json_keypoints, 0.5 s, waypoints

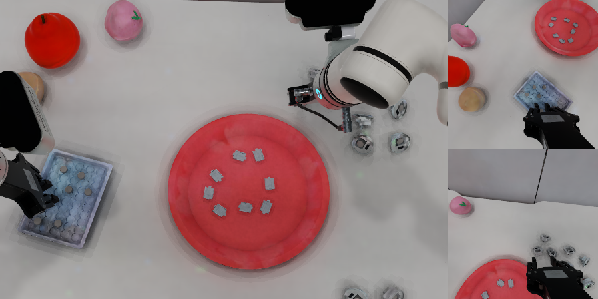R 470 -87 71, 35 3 -94, 14 -99 2, 40. L 325 295 45, 11 -18 -98, -87 -49 0, 19. Camera 109 38 780, 36 1 -93, 2 -100 0
{"right": {"points": [427.4, -91.1, 183.5, 465.5, -57.5, 70.7, 473.9, -117.3, 71.9]}, "left": {"points": [311.9, 317.2, 162.7, 307.6, 285.6, 45.4, 341.9, 304.9, 45.5]}}

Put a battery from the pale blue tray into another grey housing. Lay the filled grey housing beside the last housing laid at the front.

{"right": {"points": [435.1, -97.6, 169.2, 471.4, -58.4, 57.7, 486.7, -116.6, 58.4]}, "left": {"points": [312.1, 317.2, 162.9, 307.7, 285.5, 45.5, 342.2, 305.0, 45.7]}}
